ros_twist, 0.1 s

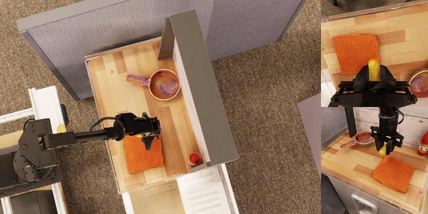R 309 7 72, -3 1 -100, 13 99 0, 20. Camera 316 -136 1488, 3 14 -99, 97 -24 0

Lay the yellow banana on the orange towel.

twist: {linear: {x: -0.030, y: -0.060, z: -0.050}, angular: {x: 0.00, y: -0.08, z: -0.13}}
gripper: {position: 0.000}
